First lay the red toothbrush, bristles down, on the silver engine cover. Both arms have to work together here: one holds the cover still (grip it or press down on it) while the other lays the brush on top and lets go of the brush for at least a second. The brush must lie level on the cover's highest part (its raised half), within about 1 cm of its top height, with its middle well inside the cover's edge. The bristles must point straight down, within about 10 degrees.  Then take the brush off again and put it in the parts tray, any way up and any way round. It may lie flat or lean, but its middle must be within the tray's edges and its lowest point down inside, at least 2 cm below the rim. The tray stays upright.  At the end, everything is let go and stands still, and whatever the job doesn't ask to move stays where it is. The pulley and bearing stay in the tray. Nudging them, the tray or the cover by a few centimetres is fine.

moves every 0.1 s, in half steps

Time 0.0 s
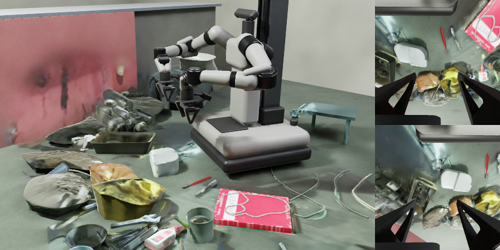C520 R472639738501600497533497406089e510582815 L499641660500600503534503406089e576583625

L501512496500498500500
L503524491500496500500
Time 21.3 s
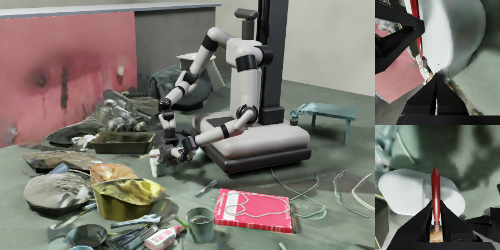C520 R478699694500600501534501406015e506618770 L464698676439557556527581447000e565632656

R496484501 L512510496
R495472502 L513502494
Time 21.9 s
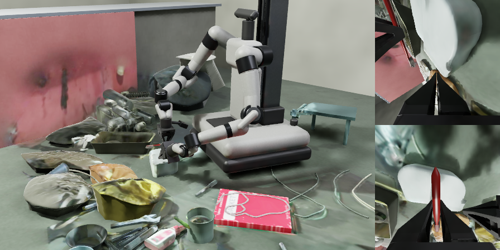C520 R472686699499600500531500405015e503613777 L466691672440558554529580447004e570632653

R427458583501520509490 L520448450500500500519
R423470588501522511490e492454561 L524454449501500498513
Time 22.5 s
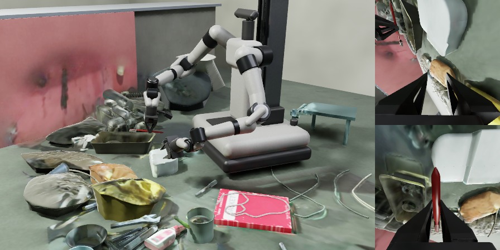C520 R452679722490600501511502401015e502604792 L471681659440559554530579447039e575628646

R429506583499522510490 L504490495502502501506
R430514586499522508490 L503494497
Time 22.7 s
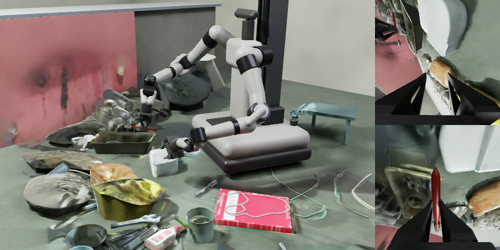C520 R442678731486599500502501400015e502602795 L471681659440559554530579447044e575628646

R442518577500518506490 L503494497
R448516565501514504490 L503494497
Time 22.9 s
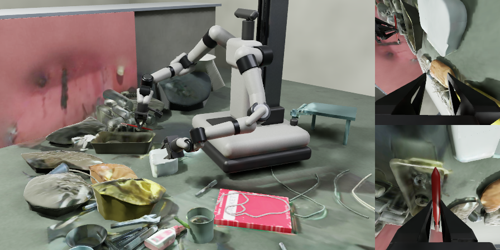C520 R436680739483599502495501400015e502602796 L471681659440559554530579447044e575628646

R463516546499506502490 L503494499
R469514534 L503494499
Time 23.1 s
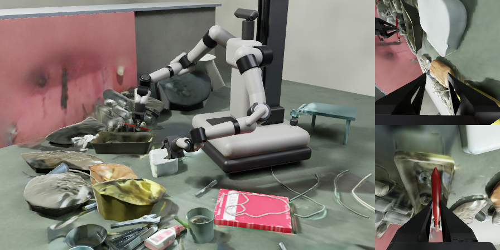C520 R432682745483599503493502400015e502601796 L471681659440559554530579447044e576628646

R481508519 L503496499
R483504511 L501496498
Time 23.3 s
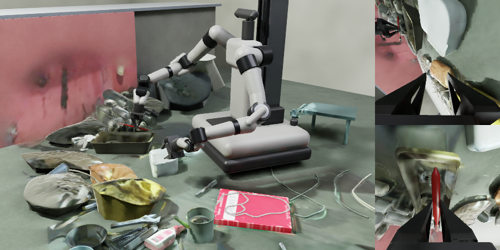C520 R431683747484599503493502400015e502602795 L472681659440559555530579447044e576627645

R486500504
R491500501
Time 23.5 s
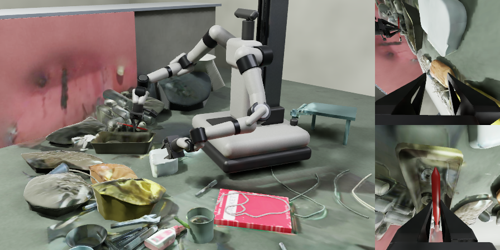C520 R430683748483599503493502400015e502602794 L472681659440559555530579447044e576627645

R497498497
R497498497
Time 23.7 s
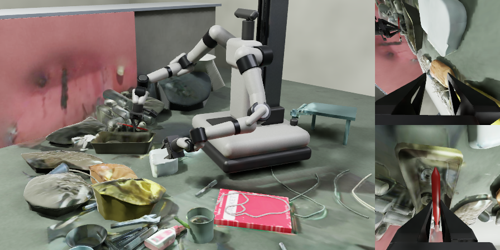C520 R430683748483599503493501400015e501602794 L472681659440559555530579447044e576627645

R496498499
R496498499
R497498497
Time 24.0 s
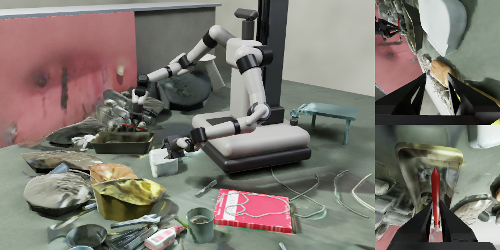C520 R430683748483599502493501400015e501602794 L472681659440559555530579447044e576627645

R497498497
hold
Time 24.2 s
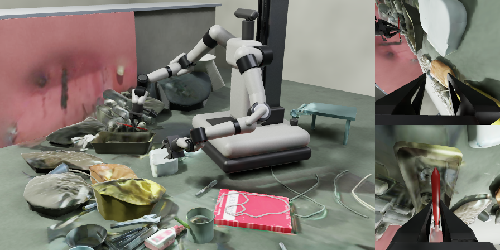C520 R429683747483599502494501400015e501602794 L472681659440559555530579447044e576627645

hold
hold
R494514498499502502490
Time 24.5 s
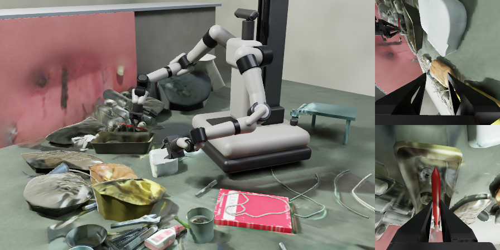C520 R429683748483598502494501400015e501602794 L472680659440559555530579447044e576627645

R489528496501502504490
R486554491499502508490
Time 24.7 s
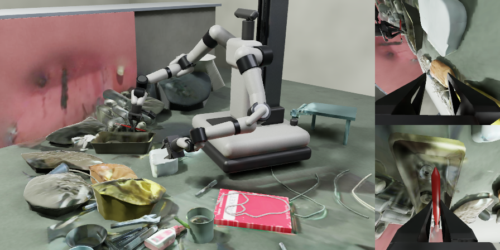C520 R426685748479598503493501400015e501603792 L472680659440559555530579447044e576627645

R485574488499500510490
R495588490499500508490
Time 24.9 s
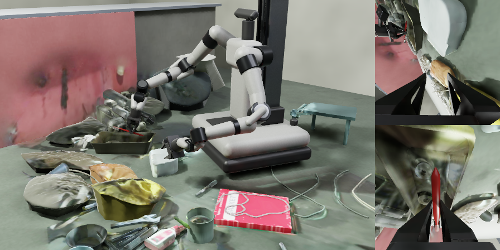C520 R424692747475597503494501400015e501606788 L472680659440559555530579447044e576627645

R498586489499502508490
R498572487
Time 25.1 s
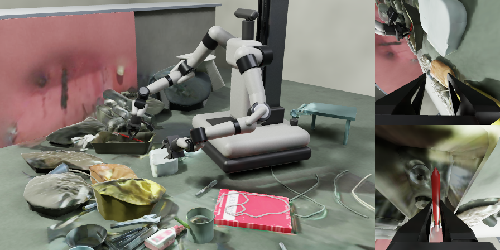C520 R423700747473596503493501400015e501609783 L472680659440559555530579447044e576627645

R500562487
R501550490
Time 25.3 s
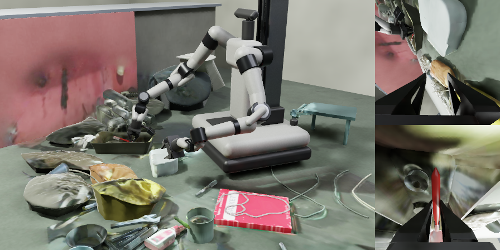C520 R424707747473596503493501400015e501611778 L472680659440559555530579447044e576627645

R500538487
R494520487
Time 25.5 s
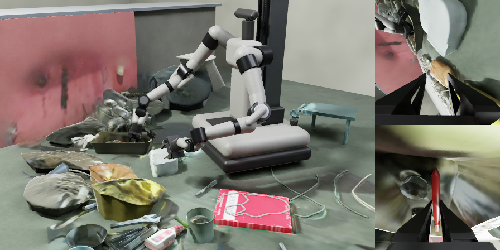C520 R424710747474596503493501400015e500611773 L472680659440559555530579447044e576627645

R496514488
R497510490
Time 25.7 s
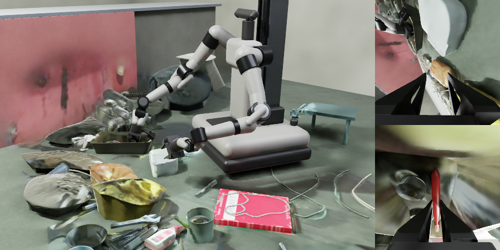C520 R424711746473596503493501400015e499611770 L472680659440559555530579447044e576627645

R500510494
R500506494
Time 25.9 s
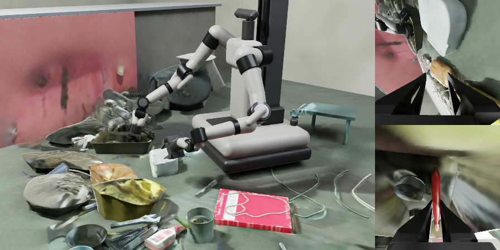C520 R423712746473596503493501400015e499611769 L472680659440559555530579447044e576627645

R502504494
R503504497
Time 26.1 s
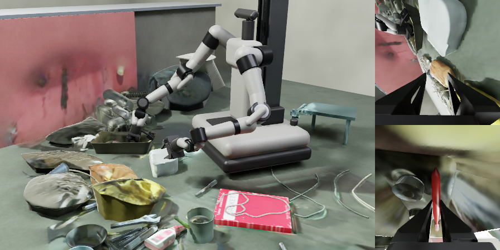C520 R423712746472596502492500400015e499611768 L472680659440559555530579447044e576627645

R504504499
R504504499
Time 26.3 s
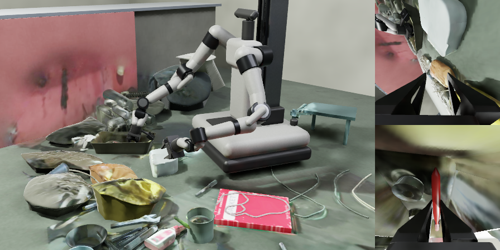C520 R423712746473596502493500400015e499611768 L472680659440559555530579447044e576627645

hold
hold
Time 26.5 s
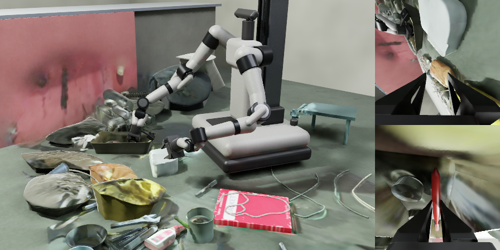C520 R423712745473596502493500400015e499611768 L472680659440559555530579447044e576627645

hold
R500500500500500500516
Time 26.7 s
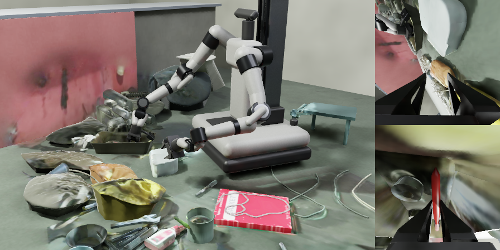C520 R423712745473596502493500400016e499611768 L472680659440559555530579447044e576627645

R500500500500500500516
R500500500500500500513
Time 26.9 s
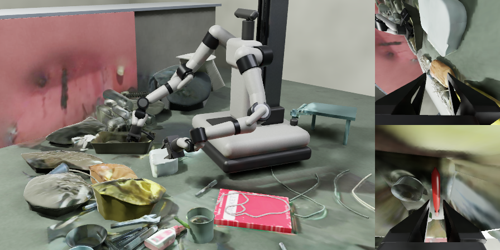C520 R423712745473596502493500400029e499611768 L472680659440559555530579447044e576627645

hold
hold
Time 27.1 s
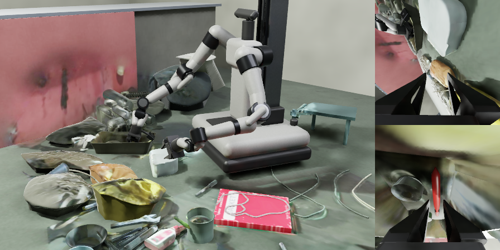C520 R423712745473596502493500400029e499611768 L472680659440559555530579447044e576627645

hold
hold
R502484501
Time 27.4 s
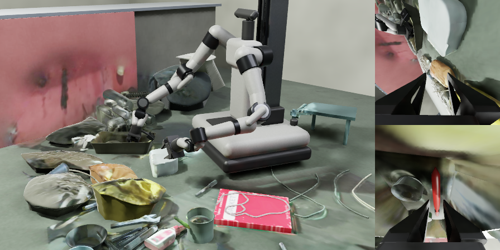C520 R424712745473596502493500400029e499611769 L472680659440559555530579447044e576627645

R502468501
R494430513
